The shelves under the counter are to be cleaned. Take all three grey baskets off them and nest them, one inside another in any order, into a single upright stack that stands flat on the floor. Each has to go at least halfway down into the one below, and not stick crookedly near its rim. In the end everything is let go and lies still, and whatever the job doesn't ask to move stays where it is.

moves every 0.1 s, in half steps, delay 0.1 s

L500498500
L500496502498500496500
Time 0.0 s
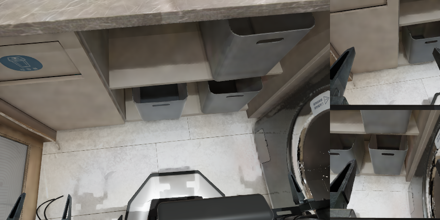C568 R593642267488519597599499513101 L432636251499519598600509499101

L499490506497498492500
L501482510495500488500
L499476514493498483500
L500474520492498481500
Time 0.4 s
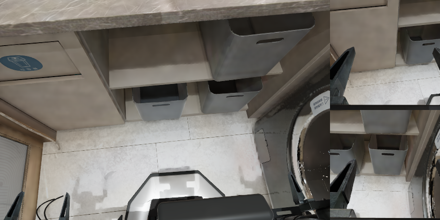C568 R593642267488519597599499513101 L432634252499520598600502500101

L500470526490496479500
L499468532488496475500
L500466540486494473500
L507466551484496472500
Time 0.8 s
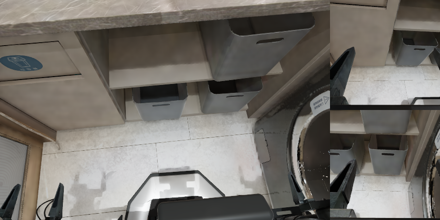C568 R593642267488519597599499513101 L431628257500526597599485504101

L499468560483490470500
L502472568483490468500
L509478579483490468500
L520486588481494468500
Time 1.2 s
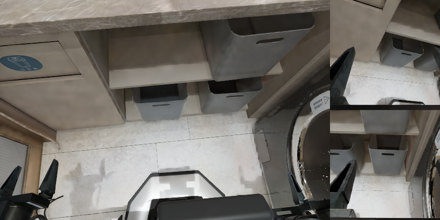C568 R593642267488519597599499513101 L431621269500534594592464513101

L523494597481492468500
L525504603479486468500
L534516610479486468500
L542530614479488470500
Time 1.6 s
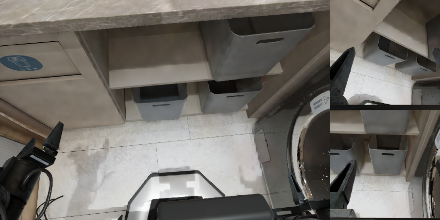C568 R593642267488519597599499513101 L435618287502544590579445525101

L548546615479486470500
L554560613478484472500
L562572612478484474500
L569586607480482474500
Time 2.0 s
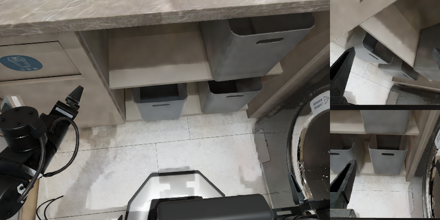C568 R593642267488519597599499513101 L444625308502553585561432541101

L575600599480482476500
L580614590480482478500
L581624580482482478500
L582632566482482480500
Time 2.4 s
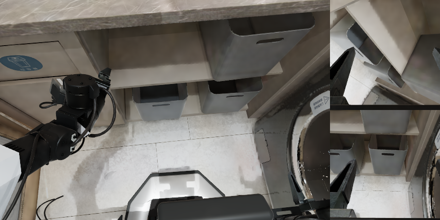C568 R593642267488519597599499513101 L458641327501561579540427556101

L581640554484482482500
L581642542485482485500
L576644529485482487500
L571644517487484487500
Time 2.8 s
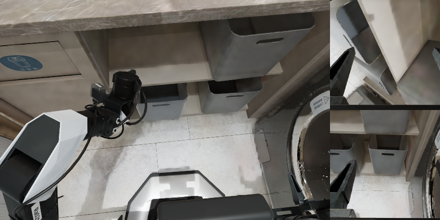C568 R593642267488519597599499513101 L474665337499568573521428566101

L566640508489484489500
L558636497489484491500
L553628491491486491500
L545618486493488493500
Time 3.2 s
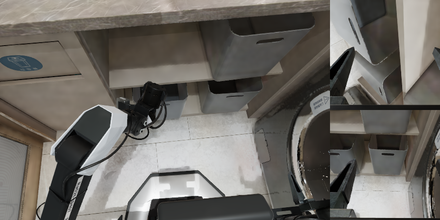C568 R593642267488519597599499513101 L486689339496572569505431572101

L536608483493488493500
L530594483493490493500
L524580482494492495500
L517564486496494498500
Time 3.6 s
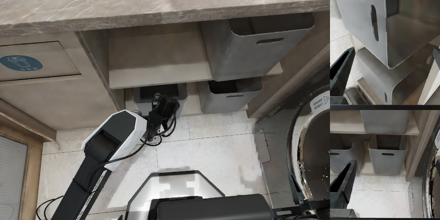C568 R593642267488519597599499513101 L494707336495575566496434575101

L511548487498496498500
L505530492
L500516498
L498506502
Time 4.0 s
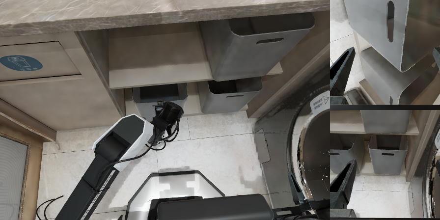C568 R593642267488519597599499513101 L496715334494575565494434575101

L498502502
L498504502
L498504502
hold
L498504500
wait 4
L499514512498498500493
L500528522498498500493
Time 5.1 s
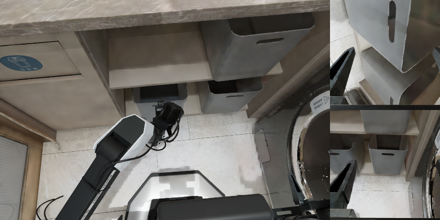C568 R593642267488519597599499513101 L497715334494575566493434575100

L497548536496498500481
L492560543492498501484
L491542529494498501491
L493538532494498501485
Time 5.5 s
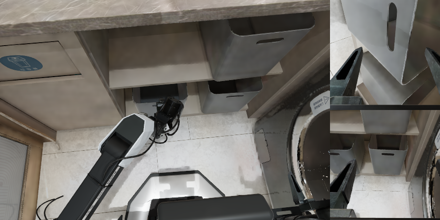C568 R593642267488519597599499513101 L496723341493577564491436576080

L494546540490500501485
L499548538496500498491
L490562517
L494546475
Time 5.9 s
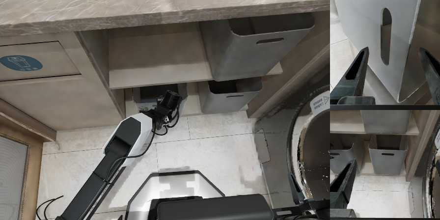C568 R593642267488519597599499513101 L496729349493578562490438578065

L503524448
L507504428494502501500
L513500419492504501500
L511504419492504503500
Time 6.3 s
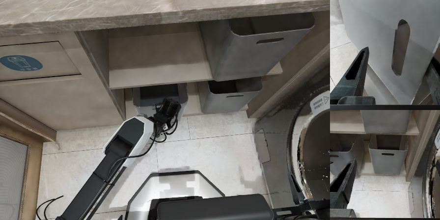C568 R593642267488519597599499513101 L496733341493578562488438578065

L507506420494502503500
L501510462494502503500
L496516502494504503500
L494530526
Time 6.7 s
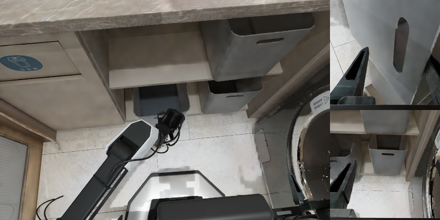C568 R593642267488519597599499513101 L498732332494579560490439579065

L489544529
L490546525498500502495
L494540522498500500495
L495526512498500500478
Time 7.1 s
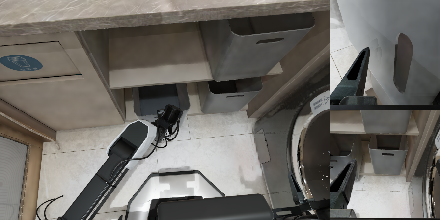C568 R593642267488519597599499513101 L497739338494580559490440580062

L496514502498500502480
L497508494498502502489
L497510494498502502494
L498506496500502502494
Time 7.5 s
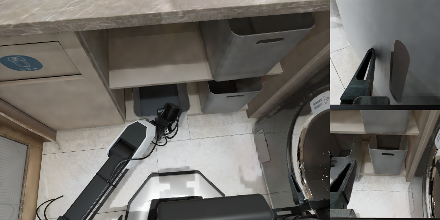C568 R593642267488519597599499513101 L497740340494581559489441580048

L498506496500500502494
L497506486492502501487
L494502475484504501490
L491500463474508500478
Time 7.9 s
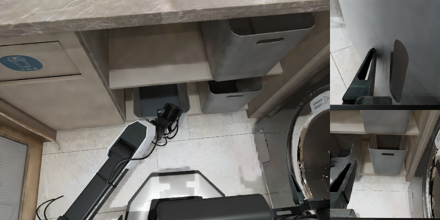C568 R593642267488519597599499513101 L497741338495583556490444582042

L488498457468510499483
L482496450466512501479
L481492448464512501486
L475478443466514501486
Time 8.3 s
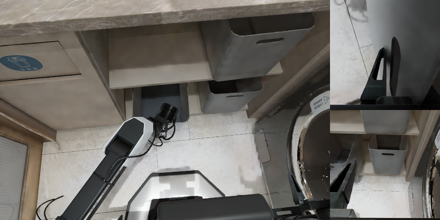C568 R593642267488519597599499513101 L495743328499593536497464593018

L474462449472518499492
L481464470484512501495
L485460487494510499493
L487460489496512500494
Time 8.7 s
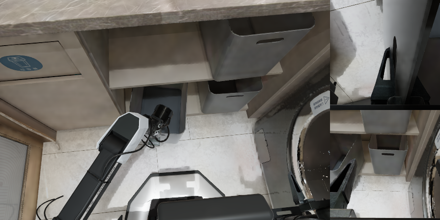C568 R593642267488519597599499513101 L489741315500599514508486599007

L489456493498514498500
L497452510504510496500
L502458518508506497500
L504464520508506497500
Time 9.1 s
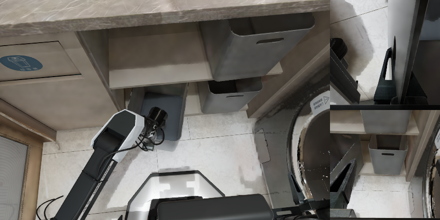C568 R593642267488519597599499513101 L485739308499600505516495599003

L504466522509508495498
L504468520509506495498
L504470518508506497498
L504472518508506497498
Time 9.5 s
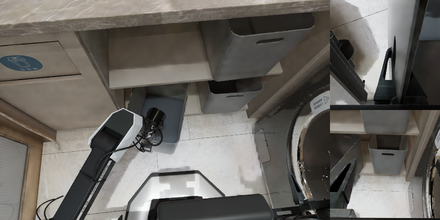C568 R593642267488519597599499513101 L483737306499600503520497598003

L502474518509506495498
L506474521509504495498
L510474525509502495498
L514476525509500495498
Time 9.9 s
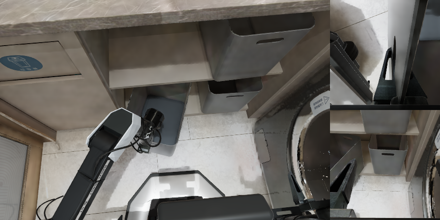C568 R593642267488519597599499513101 L482737305499600503523498597003

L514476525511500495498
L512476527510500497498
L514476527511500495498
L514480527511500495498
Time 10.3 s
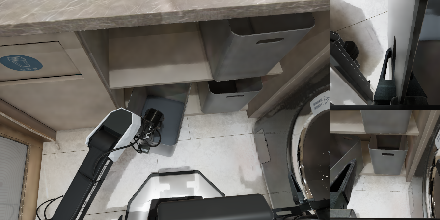C568 R593642267488519597599499513101 L481736305499600502523498597003

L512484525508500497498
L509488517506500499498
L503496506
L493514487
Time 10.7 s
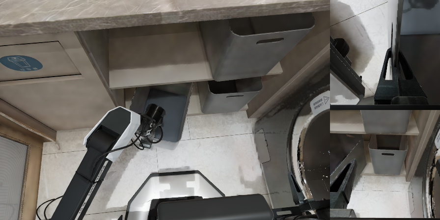C568 R593642267488519597599499513101 L485731310503599510523490597003

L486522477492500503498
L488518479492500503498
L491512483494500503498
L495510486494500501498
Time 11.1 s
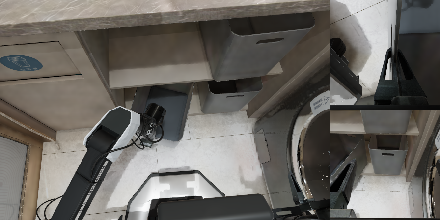C568 R593642267488519597599499513101 L485731311503599511523489597003

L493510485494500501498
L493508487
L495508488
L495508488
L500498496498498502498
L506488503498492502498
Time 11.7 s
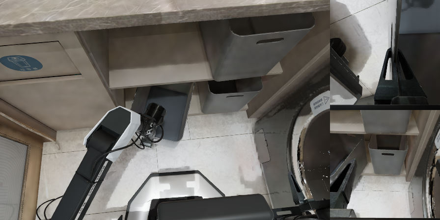C568 R593642267488519597599499513101 L485731311503599511523489597003

L520498524504482500498
L528510543512478499498
L519514538512484499498
L514520539514488497514
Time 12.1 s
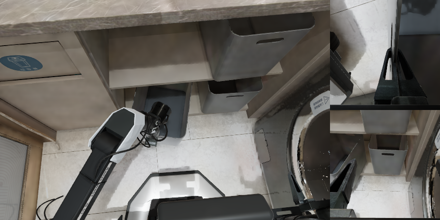C568 R593642267488519597599499513101 L489731313502599511514489598003

L500500500500500500506
L500500500500500500500
L498488502
L508486523508498497500
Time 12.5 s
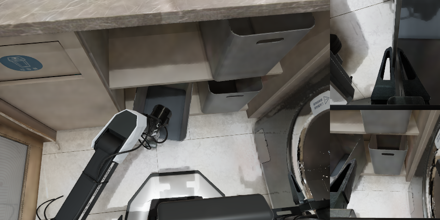C568 R593642267488519597599499513101 L488735310499600509513492599007

L510484523508498497500
L510484521506498497500
L510482519507498495500
L510484519507500495500
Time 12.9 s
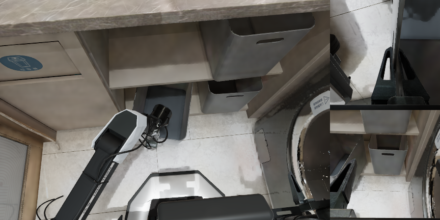C568 R593642267488519597599499513101 L488735311499600510512490599007

L507486515
L503492508
L502496504
hold
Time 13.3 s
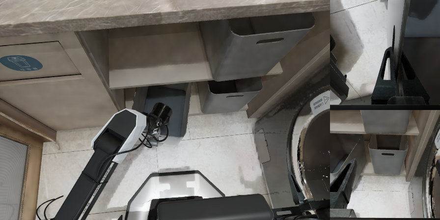C568 R593642267488519597599499513101 L489733313500599512512488599007

hold
L500500500500500500520
L500500500500500500520
L500500500500500500512
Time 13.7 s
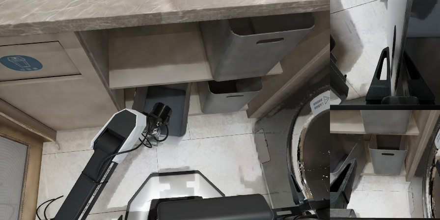C568 R593642267488519597599499513101 L489733313500599512512488599019

hold
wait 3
L500512500
L502524502504502500500
L503530506
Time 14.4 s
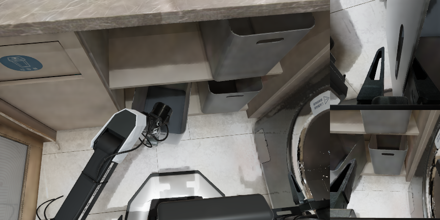C568 R593642267488519597599499513101 L489733314501599514512486598026

L502532500502502498500
L500528498
L500516500
L500514500
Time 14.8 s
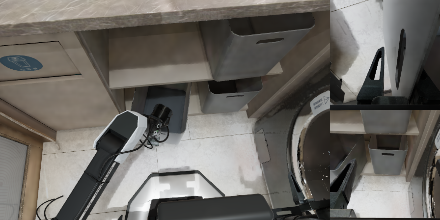C568 R593642267488519597599499513101 L490738315502599516512484598026

L502516502502502500500
L500518502
L500520500502502498500
L500516500
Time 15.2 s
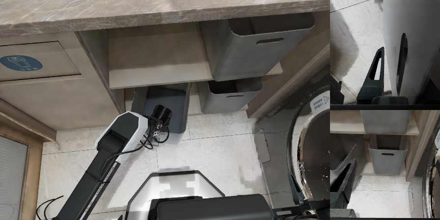C568 R593642267488519597599499513101 L490740316502599517513483598026

L498508500500500500474
L498504498500500502474
L498506496498500502487
L503500510
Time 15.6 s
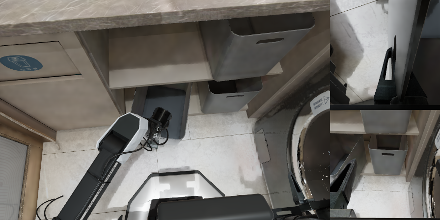C568 R593642267488519597599499513101 L490743313502599514515486598003

L501496512
L501498512
L501498512
L501498510
L501498510
L501498510
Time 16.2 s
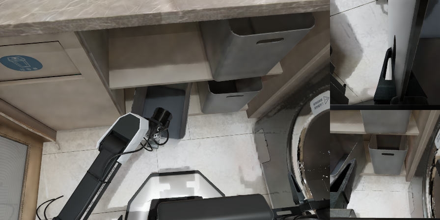C568 R593642267488519597599499513101 L490743313502599514515486598003

L503496506
L503496506
L504496504
L502496504
L502476504500502498498
L502456502496502498498
L500438500494502499498
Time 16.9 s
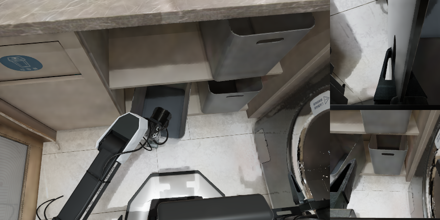C568 R593642267488519597599499513101 L489742313502599513514487598003

L501426506498504500498
L508440519
L514456523508502497498
L514470519508502497498
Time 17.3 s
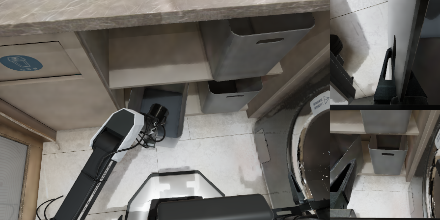C568 R593642267488519597599499513101 L487736312501600508514492599003

L513478513506502499498
L513480513
L513478513506502499498
L511480513504502498498
L509484513
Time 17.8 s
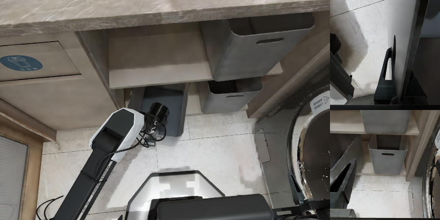C568 R593642267488519597599499513101 L487734312502600509514491599003

L503492506
hold
hold
hold
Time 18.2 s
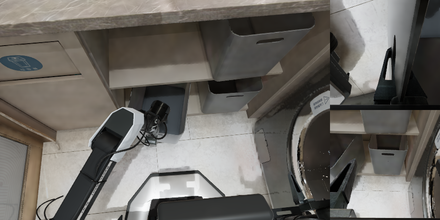C568 R593642267488519597599499513101 L488732314503599510515490598003

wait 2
R500490502495502508500 L487502491500508500498
R499478506493504515500 L476500482500516500498
R501452512492506523500 L456496472498524502498
R500420518495508530500 L447494469498530502498
R497384528501508534500 L442492471498532500498
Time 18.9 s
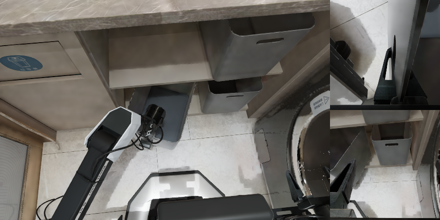C568 R593647268488532594599513508101 L483733309502600509531491595003

R498344540509512537500 L440494472498532498498
R498338540513512537500 L463494485498516498498
R498338540513512537500 L488496495
R497348538511512535500 L504498502
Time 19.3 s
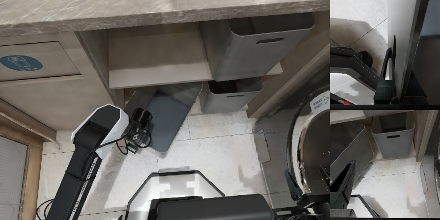C568 R593647268488536593598517506101 L473732305502600507547493588003

R497358534513510529500 L506498503
R496348546508514539500 L486500495500516496498
R496356542511512533500 L487500493500516496498
R495346554506516543500 L471500483498520496498
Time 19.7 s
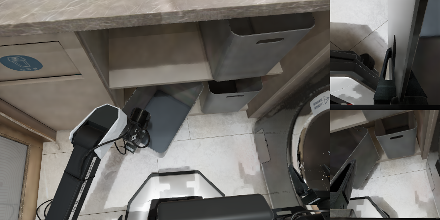C568 R593643270488538592597526502101 L472732305503600508552492585003

R495354550509514537500 L477500490498512498498
R496360546511510531500 L491500493
R495352558508516539500 L480502496498510498498
R495358554511512535500 L484500497498514498498
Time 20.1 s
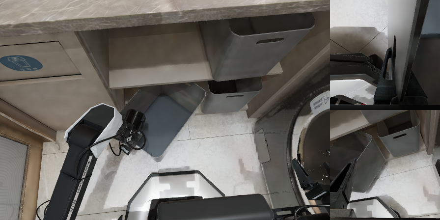C568 R593639272488541590594535496101 L468732303503600507560492579003

R495366550513512529500 L495500493498504496498
R494356562509514537500 L485502491498514498498
R495364556511512531500 L487502493498516498498
R493356572506518541500 L481504490496520496498
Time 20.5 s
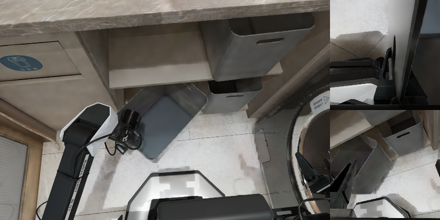C568 R592636275488544589590542491101 L465732303504600507568492573003

R494362566509516535500 L487506493496512496498
R495368560513514531500 L497504492496504496498
R491360576508518539500 L487506493496512498498
R492366570511516533500 L489506493496514498498
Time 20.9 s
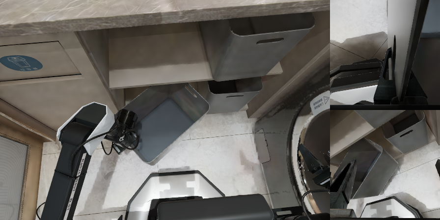C568 R592633278488547588586549485101 L462732303504600507575492566003

R492374562514512527500 L497504488494504495498
R489368579509518537500 L491510491496512496498
R491374574511516531500 L493508493496516496498
R488368589506520539500 L489512491494520495498
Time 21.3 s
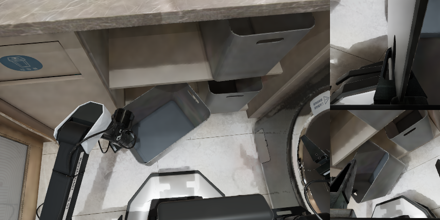C568 R592630281488550586580556479101 L460732304504600507581492558003

R489374581509518535500 L493512489494512495498
R489378575511516529500 L499512488495506493498
R487376595509520537500 L495518491495514493498
R488380587511518533500 L499516492495514493498
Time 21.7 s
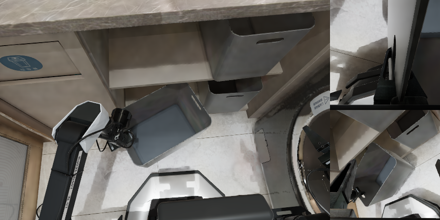C568 R591627285489552585574561472101 L458733304505600507587493549003

R484376605506524541500 L497522490492520495498
R485380595509520537500 L497518490492514495498
R486386587511518531500 L501512486493504493498
R482386607506522539500 L501522490492512495498
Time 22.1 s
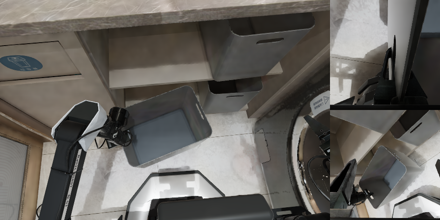C568 R590625290489555583568565466101 L456735305505600506592493538003

R485390599509520533500 L503520492494514495498
R481388619506526541500 L501530492490520495498
R482392609509522537500 L501526486491512493498
R485394599511520531500 L504518482491504493498
